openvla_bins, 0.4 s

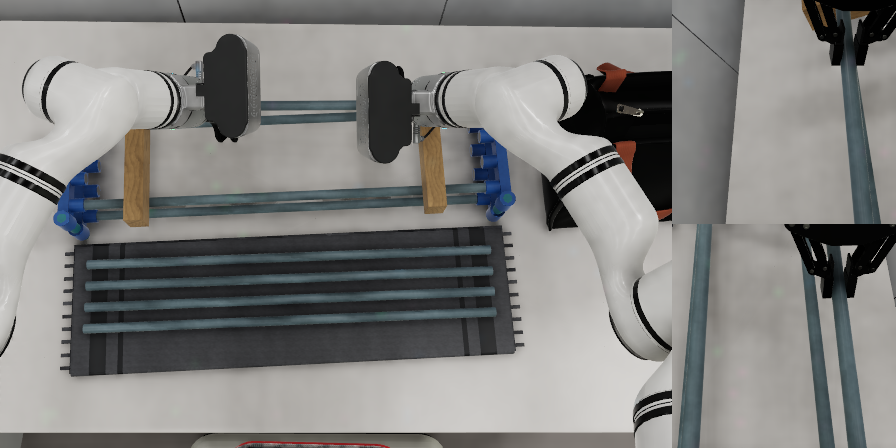R 45 -153 920, -40 -12 91, -1 -99 -14, 12. L -112 -151 915, 35 -12 93, 1 99 13, 12. Camera 981, 2 -25 -97

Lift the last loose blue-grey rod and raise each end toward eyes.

128 126 113 128 128 128 0 129 126 113 128 128 128 0
